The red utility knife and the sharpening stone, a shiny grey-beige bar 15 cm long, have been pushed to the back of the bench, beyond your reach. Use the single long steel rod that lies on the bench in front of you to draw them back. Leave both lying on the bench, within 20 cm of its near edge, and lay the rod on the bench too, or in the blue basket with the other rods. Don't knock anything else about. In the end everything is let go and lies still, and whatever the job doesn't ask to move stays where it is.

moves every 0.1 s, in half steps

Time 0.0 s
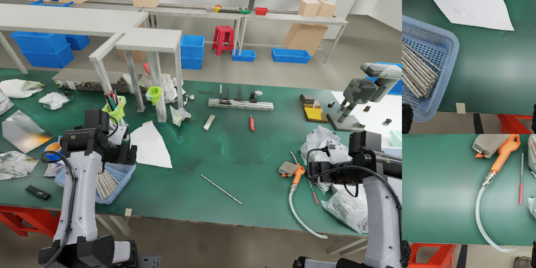C546 R609644340502589546600501494094 L433640353501587548600502495094

R486514501504492501460
R472528502507484503460
R445550501516470507467
R422554506526458509485
R400562512537446511493
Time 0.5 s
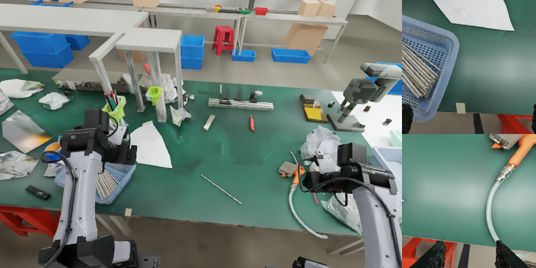C546 R602656338494589546600504505041 L433640353501587548600502495094

R390564522544438514500
R384568530548434515500
R382568534548432517500
R387568535551434518500
R391566534551438518500
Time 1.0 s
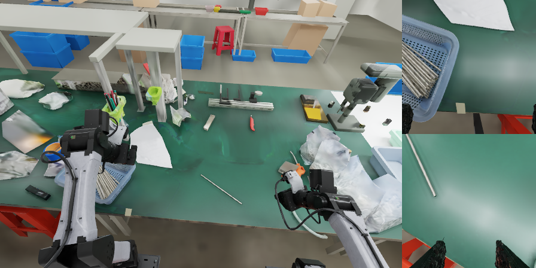C546 R583680337467579551590509543041 L433640353501587548600502495094

R398570533550442516500
R402568532550446516500
R417562533546452517500
R425558533542458516500
R437538533540464514500
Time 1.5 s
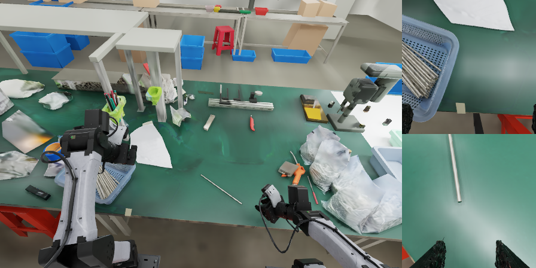C546 R569703337448570549574509567041 L433640353501587548600502495094

R443522530539468513500
R455500529535476511500
R464492524529480511500
R473482518524486509500
R479482508518488509500
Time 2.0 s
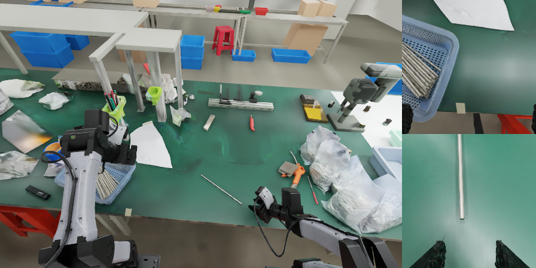C546 R564708341441562552568502573041 L433640353501587548600502495094

R482484502511488506500
R483488497507490507500
R485490495505490505500
R485490495505490505500
R487494495503492504500
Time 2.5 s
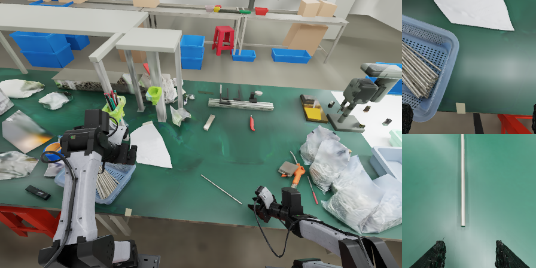C546 R563706341439559553566500575041 L433640353501587548600502495094

R491496496503494504500
R495500497
hold
hold
hold
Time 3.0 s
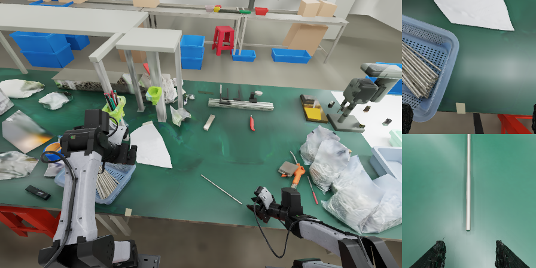C546 R562706341437557552564500577041 L433640353501587548600502495094

hold
R493512507
R484520513
R472534524
R467536537
R469540547504506499500
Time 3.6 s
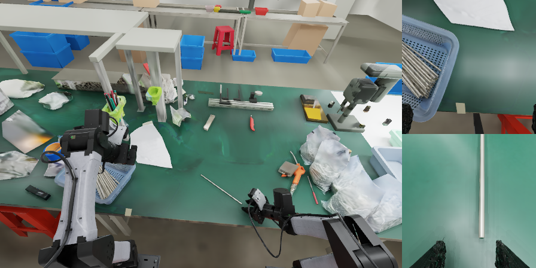C546 R556714341434560546560504580041 L433640353501587548600502495094

R471534557508508500500
R477520560513510502500
R484514554510512500500
R495518536502514498500
R501524526497514496500
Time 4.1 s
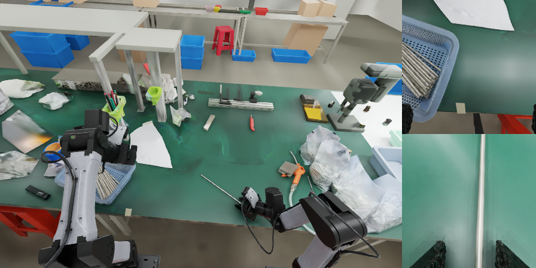C546 R550718347432554549558500581041 L433640353501587548600502495094

R506524519495512495500
R511524514493512493500
R512524510490512492500
R514524509490512492500
R514524509490512492500
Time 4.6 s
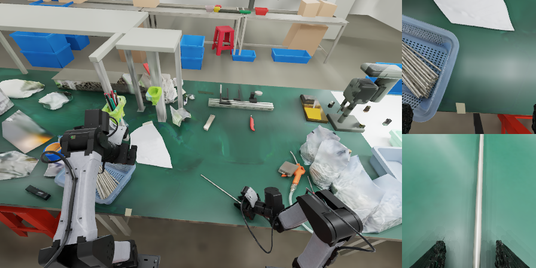C546 R550718348431553550558499581041 L433640353501587548600502495094

R514524509490512492500
R513524505490512492500
R513524504490510492500
R513524504490510490500
R515524503490510492500
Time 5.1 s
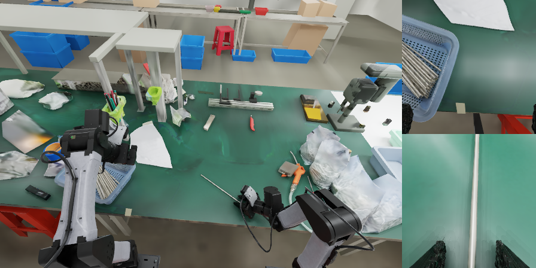C546 R549718349432553551560499580041 L433640353501587548600502495094

R514524499490508492500
R513522495490506492500
R513522493491506494500
R513522493493506493500
R513522493493506493500
R513522493492504491500
R513522493492504491500
R513522493492504491500
R513514491493504493474
